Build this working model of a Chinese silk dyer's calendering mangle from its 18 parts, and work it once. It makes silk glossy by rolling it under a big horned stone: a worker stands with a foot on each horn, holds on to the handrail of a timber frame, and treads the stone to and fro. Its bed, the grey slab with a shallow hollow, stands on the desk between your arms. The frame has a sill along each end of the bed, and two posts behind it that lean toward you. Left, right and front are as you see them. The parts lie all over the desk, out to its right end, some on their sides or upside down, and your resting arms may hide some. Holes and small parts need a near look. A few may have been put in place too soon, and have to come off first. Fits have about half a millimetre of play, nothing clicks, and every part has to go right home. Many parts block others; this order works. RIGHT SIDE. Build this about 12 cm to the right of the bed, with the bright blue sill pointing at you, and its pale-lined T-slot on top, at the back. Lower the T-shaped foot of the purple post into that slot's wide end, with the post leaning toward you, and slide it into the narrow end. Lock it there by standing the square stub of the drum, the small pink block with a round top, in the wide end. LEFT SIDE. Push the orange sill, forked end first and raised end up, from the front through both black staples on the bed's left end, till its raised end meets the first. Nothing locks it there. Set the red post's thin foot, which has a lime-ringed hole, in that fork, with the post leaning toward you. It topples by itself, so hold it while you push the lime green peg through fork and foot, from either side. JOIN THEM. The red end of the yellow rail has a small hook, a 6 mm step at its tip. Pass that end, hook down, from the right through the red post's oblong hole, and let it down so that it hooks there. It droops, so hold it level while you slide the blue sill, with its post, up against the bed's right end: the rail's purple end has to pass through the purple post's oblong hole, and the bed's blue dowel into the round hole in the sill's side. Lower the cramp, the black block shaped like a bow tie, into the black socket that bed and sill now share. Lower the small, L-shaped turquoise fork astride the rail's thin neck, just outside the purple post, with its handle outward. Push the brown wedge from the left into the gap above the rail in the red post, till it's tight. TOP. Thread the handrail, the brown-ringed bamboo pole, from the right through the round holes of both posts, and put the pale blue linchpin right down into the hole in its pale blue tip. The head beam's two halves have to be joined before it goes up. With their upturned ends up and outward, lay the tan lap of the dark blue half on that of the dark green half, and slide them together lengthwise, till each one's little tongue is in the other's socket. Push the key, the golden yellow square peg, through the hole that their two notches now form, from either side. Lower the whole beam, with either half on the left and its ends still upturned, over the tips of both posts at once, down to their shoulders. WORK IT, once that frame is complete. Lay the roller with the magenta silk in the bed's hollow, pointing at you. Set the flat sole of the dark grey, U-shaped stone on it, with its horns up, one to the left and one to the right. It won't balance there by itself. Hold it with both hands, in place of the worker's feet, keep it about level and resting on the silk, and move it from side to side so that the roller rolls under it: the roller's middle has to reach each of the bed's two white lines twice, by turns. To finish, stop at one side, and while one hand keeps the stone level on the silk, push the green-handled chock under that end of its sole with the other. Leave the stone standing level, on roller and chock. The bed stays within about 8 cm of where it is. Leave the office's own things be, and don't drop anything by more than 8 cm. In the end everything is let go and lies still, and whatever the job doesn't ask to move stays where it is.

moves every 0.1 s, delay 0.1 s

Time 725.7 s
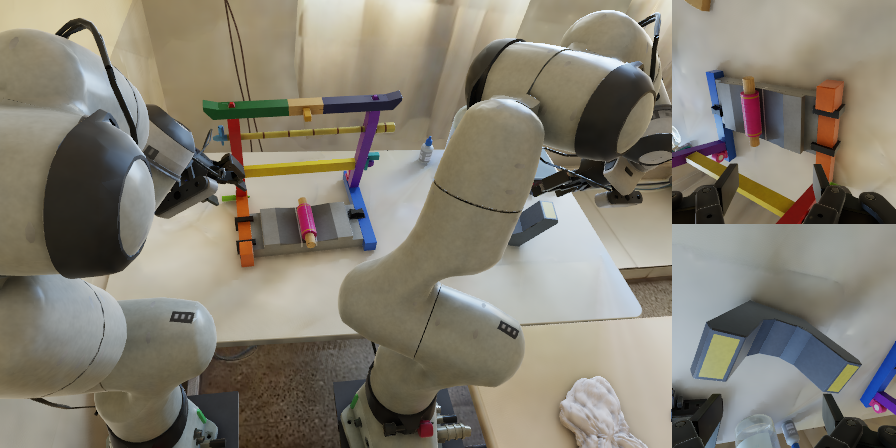C548 R636687452456585530413468462083e572576377 L460677429544583535416552484066e446559308

R514520497492504501500
R513520496492503500500
R513519496492503500500
R513519495493503500500
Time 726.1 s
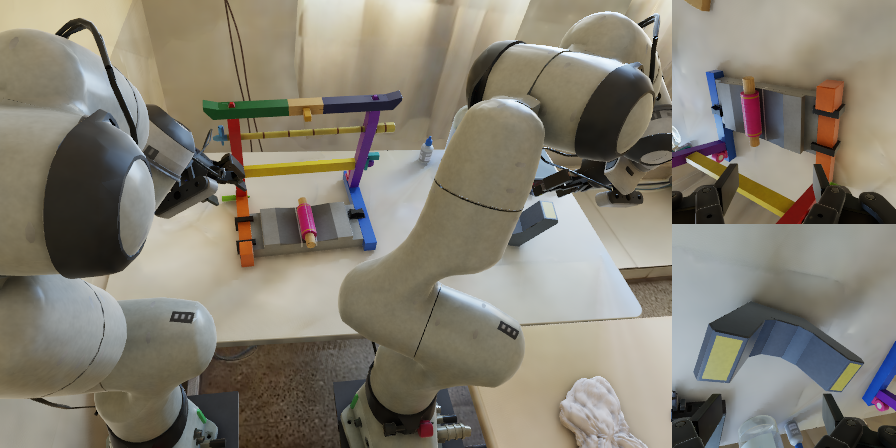C548 R637688453456585529413467464083e573577378 L460677429544583535416552484066e446559308

R511519495493502500500
R507518495494501500500
R503514496496501500500
R501508497
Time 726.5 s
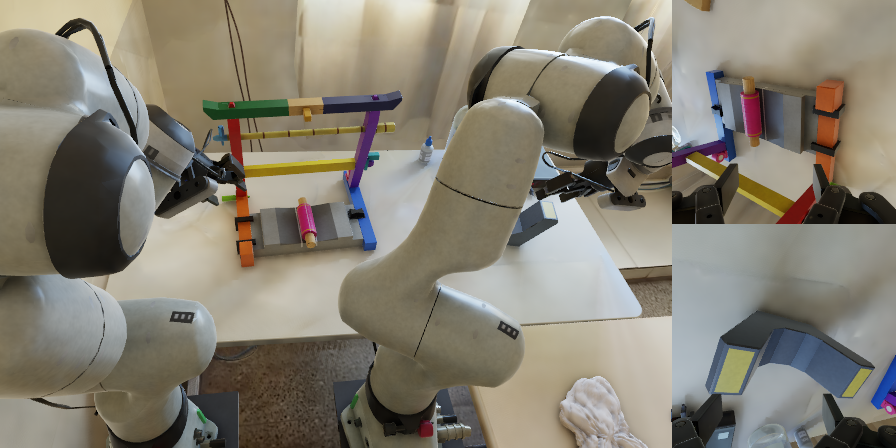C548 R640691452456586527412465468083e575579380 L460677429544583535416552484066e446559308

R499501498
R499497499
R498495499
R497496498
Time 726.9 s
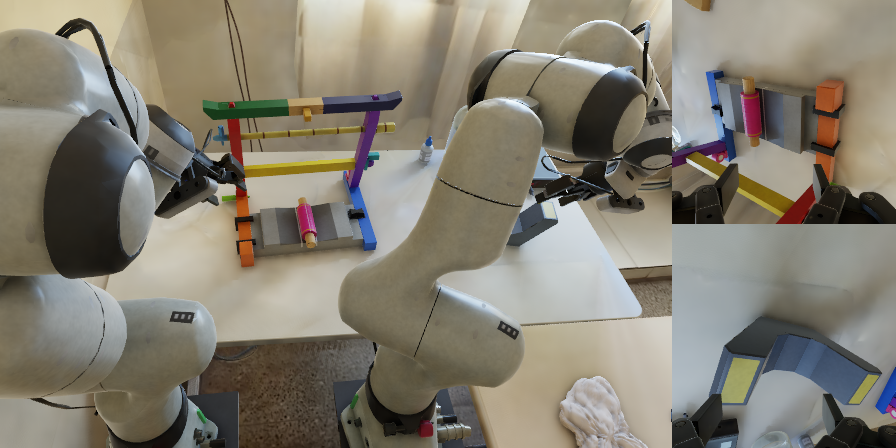C548 R641693452456586525412464469083e575581382 L460677429544583535416552484066e446559308

R497497498
R496497498
R496497498
R497497498
R497497497
R497498497
R497499497
